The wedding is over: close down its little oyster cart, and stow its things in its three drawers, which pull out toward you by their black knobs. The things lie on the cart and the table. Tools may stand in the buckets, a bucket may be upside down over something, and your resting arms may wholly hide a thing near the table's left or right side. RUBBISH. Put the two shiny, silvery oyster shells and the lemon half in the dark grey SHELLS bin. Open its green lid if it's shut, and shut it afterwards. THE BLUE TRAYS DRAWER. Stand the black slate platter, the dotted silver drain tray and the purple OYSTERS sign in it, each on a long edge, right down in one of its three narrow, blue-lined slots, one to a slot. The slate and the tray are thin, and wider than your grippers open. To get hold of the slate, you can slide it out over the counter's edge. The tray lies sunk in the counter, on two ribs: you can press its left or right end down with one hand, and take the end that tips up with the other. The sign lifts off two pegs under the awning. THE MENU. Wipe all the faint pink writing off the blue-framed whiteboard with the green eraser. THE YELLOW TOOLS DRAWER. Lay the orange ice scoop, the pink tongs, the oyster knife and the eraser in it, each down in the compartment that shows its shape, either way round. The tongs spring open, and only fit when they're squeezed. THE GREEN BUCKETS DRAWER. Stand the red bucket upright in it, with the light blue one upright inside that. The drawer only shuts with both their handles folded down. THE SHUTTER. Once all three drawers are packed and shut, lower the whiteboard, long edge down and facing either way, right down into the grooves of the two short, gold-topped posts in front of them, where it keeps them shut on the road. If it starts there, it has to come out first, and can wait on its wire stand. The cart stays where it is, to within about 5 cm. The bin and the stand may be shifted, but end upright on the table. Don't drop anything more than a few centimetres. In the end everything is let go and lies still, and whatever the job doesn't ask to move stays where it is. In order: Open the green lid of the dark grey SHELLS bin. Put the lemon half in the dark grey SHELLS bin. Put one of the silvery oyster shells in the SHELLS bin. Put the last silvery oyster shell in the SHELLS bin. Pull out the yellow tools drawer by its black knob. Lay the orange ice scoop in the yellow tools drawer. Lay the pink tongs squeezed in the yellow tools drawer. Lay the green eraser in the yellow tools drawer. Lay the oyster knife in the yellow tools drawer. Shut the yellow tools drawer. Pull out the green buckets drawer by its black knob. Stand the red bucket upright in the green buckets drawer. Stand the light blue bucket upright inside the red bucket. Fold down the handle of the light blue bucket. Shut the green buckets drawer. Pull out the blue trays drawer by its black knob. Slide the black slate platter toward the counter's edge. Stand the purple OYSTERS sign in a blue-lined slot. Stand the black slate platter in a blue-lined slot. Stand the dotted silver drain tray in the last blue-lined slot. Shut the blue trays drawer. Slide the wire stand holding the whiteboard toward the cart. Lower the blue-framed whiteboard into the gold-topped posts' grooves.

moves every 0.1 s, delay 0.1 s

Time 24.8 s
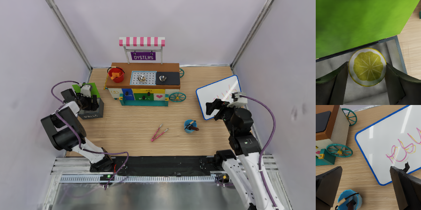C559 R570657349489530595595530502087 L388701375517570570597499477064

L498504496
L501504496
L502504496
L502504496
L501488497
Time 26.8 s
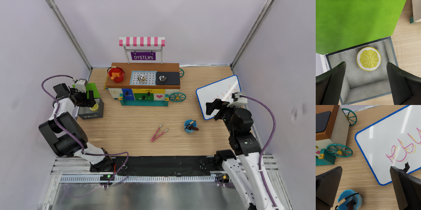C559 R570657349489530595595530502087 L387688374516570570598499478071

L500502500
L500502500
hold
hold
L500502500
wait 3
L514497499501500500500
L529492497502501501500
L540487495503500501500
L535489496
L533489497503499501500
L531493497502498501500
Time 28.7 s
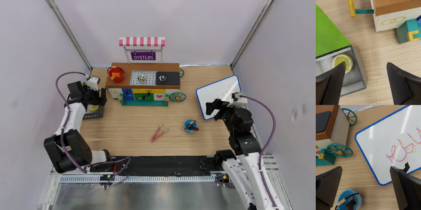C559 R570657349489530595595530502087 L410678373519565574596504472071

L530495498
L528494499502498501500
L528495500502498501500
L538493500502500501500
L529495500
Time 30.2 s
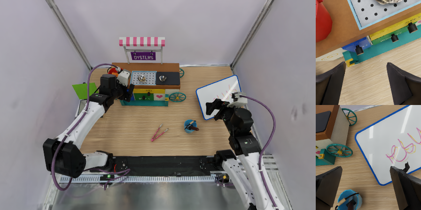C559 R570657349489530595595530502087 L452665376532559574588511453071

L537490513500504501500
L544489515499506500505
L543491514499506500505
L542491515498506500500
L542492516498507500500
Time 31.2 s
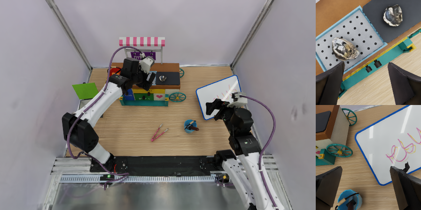C559 R570657349489530595595530502087 L484655390548560564575509435075

L533502508494508499500
L529504505494507499500
L525505502494507500500
L525504504495507499500
L523505504495506499500
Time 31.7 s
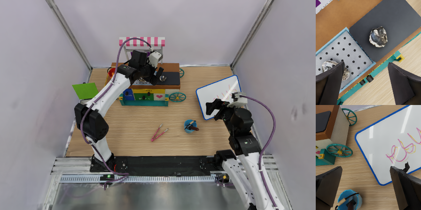C559 R570657349489530595595530502087 L493653394554561558570505429075

L520507501495506500500
L518506500496505500500
L516506500497504500500
L515505500497504500500
L516505501497504500500
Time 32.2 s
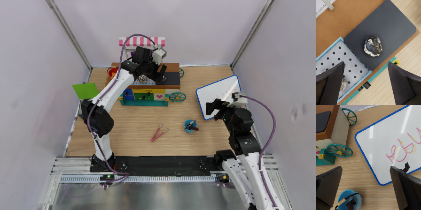C559 R570657349489530595595530502087 L497653396558562553567501426075

L516505502497504500500
L513507499497504501500
L510508497497503501500
L508508496498502501500
L508506497
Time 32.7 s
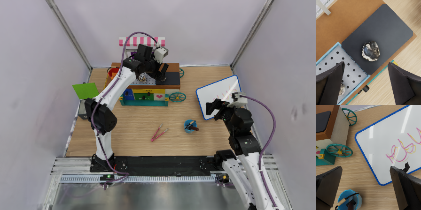C559 R570657349489530595595530502087 L500653398559563551566499425075

L508506498
L508506498
L507505498
L504505500
L502503501
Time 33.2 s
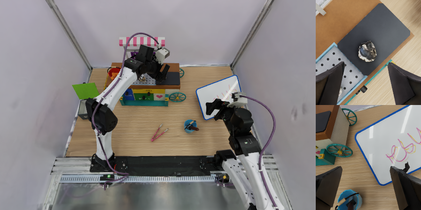C559 R570657349489530595595530502087 L502654397560563549564499423075

hold
hold
L499498501
L499498501
L499498501
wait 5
L504509505501506500500
L508520510501512500500
L510526511501512500500
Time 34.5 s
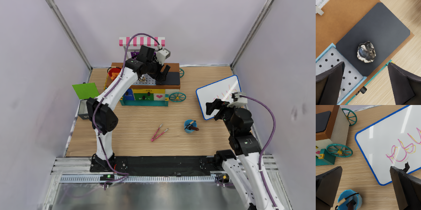C559 R570657349489530595595530502087 L503656397561563547562500421075

L510529511500510500500
L507522508500506500500
L504516507501503499500
L502514505
L501516504
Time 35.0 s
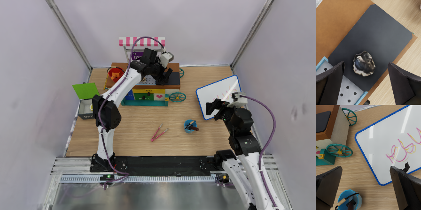C559 R570657349489530595595530502087 L507662400565562544555501417075

L500515501
L499514501
L498514500497501501500
L497515499497501501500
L497515499496501501491
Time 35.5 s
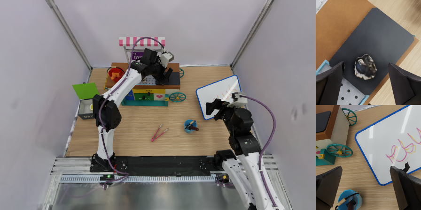C559 R570657349489530595595530502087 L507662401565562544555501417075

L497514498496501501491
L498512498497501501482
L497510499497500501482
L497506500498500501482
L498502500499500500482
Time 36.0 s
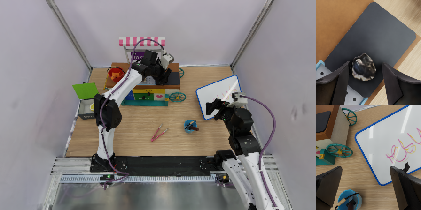C559 R570657349489530595595530502087 L507666400565563542554499416049

L498500500500500500482
L499500500500499500482
L499500499500500501482
L500500499500499501491
L499500499500499501491
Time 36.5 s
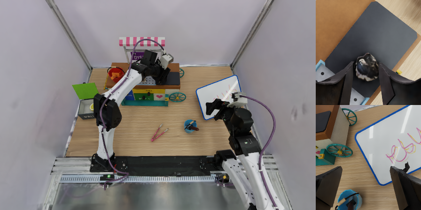C559 R570657349489530595595530502087 L507666400566563541554499416040

L499489499500499500491
L499478499
L499467498
L500457500
L500465499
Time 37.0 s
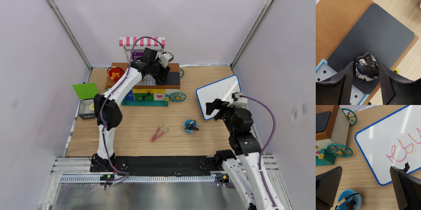C559 R570657349489530595595530502087 L507661400565563541554499416040

L499480497
L498495495
L498499497
L500496499
L500493501
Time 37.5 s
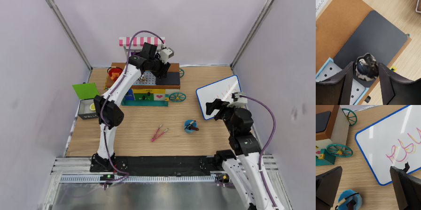C559 R570657349489530595595530502087 L507657400565564540554498416040

L501492501
L500491502
L500495501
L500496501
L500497501
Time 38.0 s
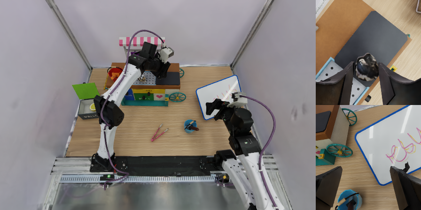C559 R570657349489530595595530502087 L506655400565564541554499416040

L500497501
L500497501
L500498500
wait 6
L487499493500497501490
L473500487499493502490
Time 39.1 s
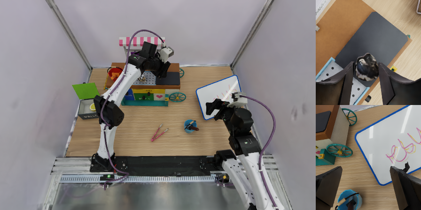C559 R570657349489530595595530502087 L506655400565563542555499416040

L460499480498490504490
L465488485501491502490
L464483489504490501490
L463489488503489501490
L458500483501488503490
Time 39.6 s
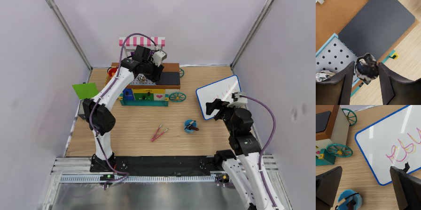C559 R570657349489530595595530502087 L495656394558567546562499422040

L465500487500490502490
L464499488501490502490
L463499488502490502490
L457505484501489502490
L465502487501491502490
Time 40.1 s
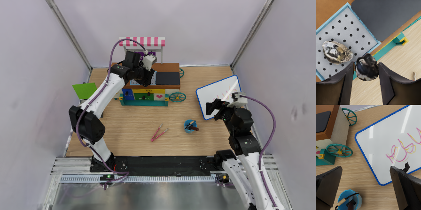C559 R570657349489530595595530502087 L479658386549570552572501431040

L465501489502491502490
L464503489502491502490
L458510485500490502490
L464508488500491502490
L464506490501491502490
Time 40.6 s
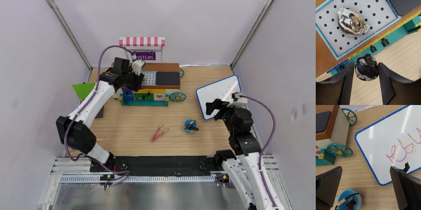C559 R570657349489530595595530502087 L466659382542570558579503439040

L465508489501491502490
L458513486500490502490
L464511489500492502490
L464510490500492502490
L465511491500492502490
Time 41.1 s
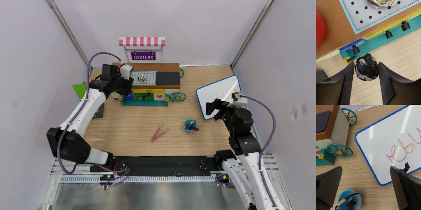C559 R570657349489530595595530502087 L452662377533571563586504450040

L459516488499491502490
L465513490500493502490
L465512491500494502490
L466513491500495502490
L460516490499494502490
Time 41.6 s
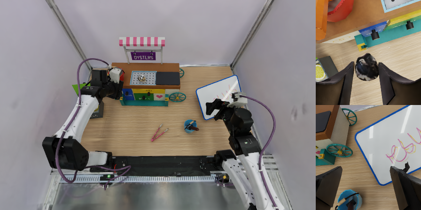C559 R570657349489530595595530502087 L438666373524571566592504461040

L468514491499496501490
L470514491499496501490
L470515492499497500490
L464517490498495500490
L470515492498497500490
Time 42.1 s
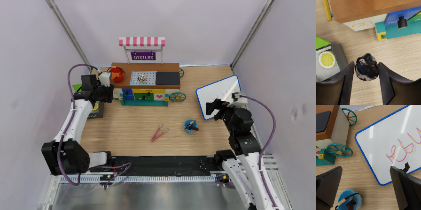C559 R570657349489530595595530502087 L421671370514572568597504475040

L470515493497497500490
L471516493497497500490
L465519493496496499490
L470520493496497499490
L471522494494497498490
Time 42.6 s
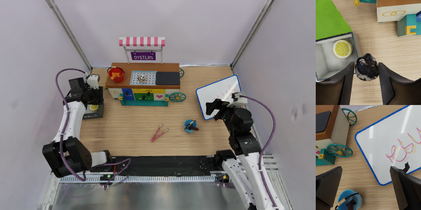C559 R570657349489530595595530502087 L406674367505573568599504488040

L471524495493497497490
L465525495493495497490
L470521496494496497490
L470517498495496498490
L469514501496496498490
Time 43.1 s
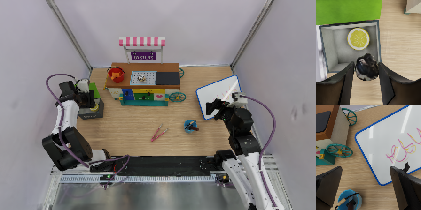C559 R570657349489530595595530502087 L394681364500578563600501498040

L463514503496494497490
L467522503496495498490
L476528503497498498490
L490532504
L497534504499503499490
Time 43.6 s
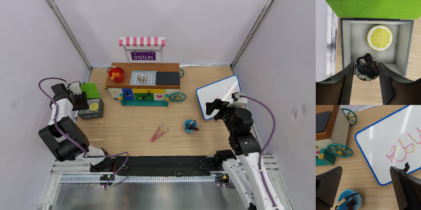C559 R570657349489530595595530502087 L382688364496581559600499509040

L502533501499504499490
L504528500499504499490
L503519500499504499490
L503513501499504499490
L504511500498504498490
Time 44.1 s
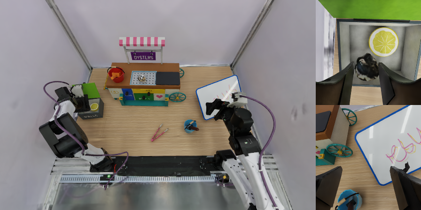C559 R570657349489530595595530502087 L381695365495580560600499509040

L505512498498504498490
L505512497497504498514
L505511497497504498514
L506511497497503497512
L505508497498502498500
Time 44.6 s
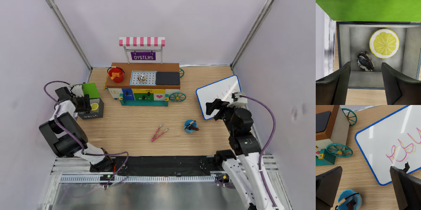C559 R570657349489530595595530502087 L381696365496580560600500507053

L504505497
L503502497
hold
L501481499
L501462498
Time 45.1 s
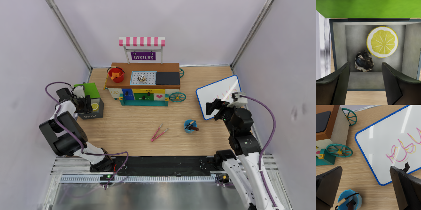C559 R570657349489530595595530502087 L382698365498581558600498506053

L500462499
L498464502
L499475501
L500485499
L499487501
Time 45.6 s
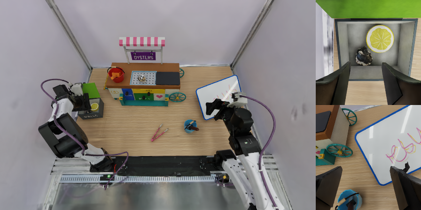C559 R570657349489530595595530502087 L382692364499582557600497506053

L498486503
L497485504503500502500
L497487504503500502500
L498491502
L500498500
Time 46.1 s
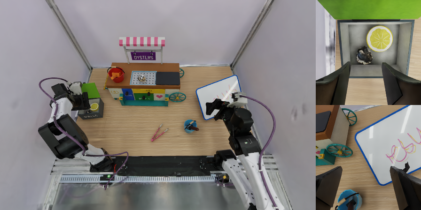C559 R570657349489530595595530502087 L382689364498581558600498506053

hold
L500502500
L500502500
L500502500
L500502500
L500502500
L500502500
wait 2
L514495501501500499500
L527489501502500499500
L538483501503500498500
L537485499503500499500
L537488496501498498507
